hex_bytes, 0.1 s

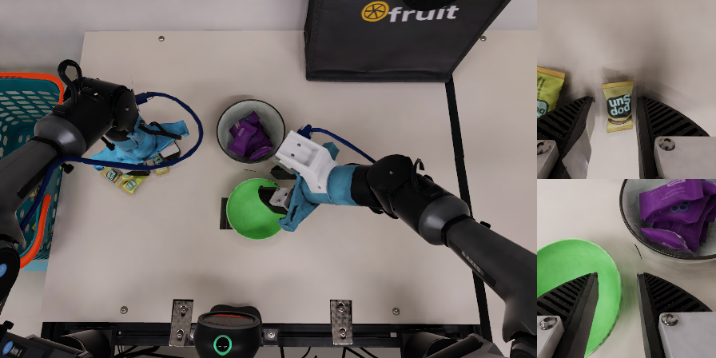R 2 643 176, -65 73 22, 48 17 86, 31. L -221 688 226, -1 100 -1, 91 1 41, 33. Camera 847, -1 96 27, 100 1 0

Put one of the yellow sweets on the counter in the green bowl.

8018037FB800800800A9D800800800800800800A6A
